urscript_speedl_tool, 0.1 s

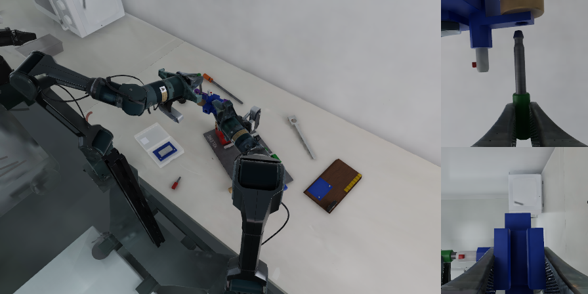R -12 683 646, -51 1 86, 1 100 -1, 34. L -71 591 675, 68 28 68, -71 1 70, 12. Camera 907, 0 81 58, 100 0 0

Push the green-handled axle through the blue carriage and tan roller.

speedl(in_tool([0.000, 0.000, 0.000, 0.00, 0.00, 0.00]), a=5) # right
rq_move(255) # right
speedl(in_tool([0.029, -0.002, 0.003, 0.00, 0.00, 0.00]), a=5) # left
rq_move(255) # left
